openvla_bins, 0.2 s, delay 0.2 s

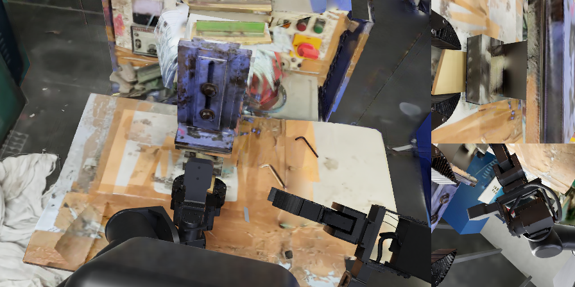R 96 90 738, -94 -35 6, -4 -5 -100, 88. L -33 88 958, 6 -34 94, 99 14 -1, 60. Camera 841, 7 -60 -80

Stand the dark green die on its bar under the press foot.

128 128 128 128 128 128 216 128 128 128 128 128 128 195
